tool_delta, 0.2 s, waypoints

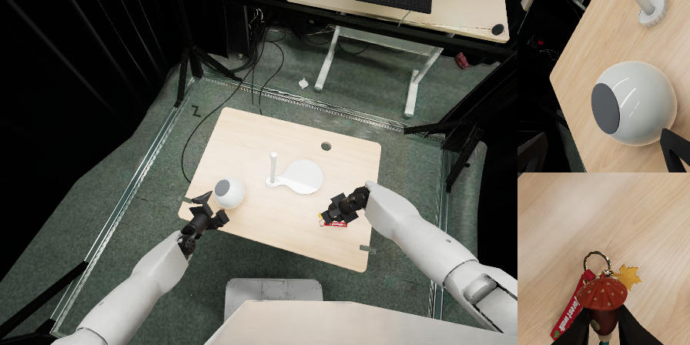R 270 981 239, -33 94 -10, -46 -7 89, 23. L -172 917 275, 37 48 80, 40 69 -60, 89. Base. Camera 1064, -1 92 40, 100 1 0

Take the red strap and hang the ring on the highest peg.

R509503463496500495477 L509482492493508489501 B500500500
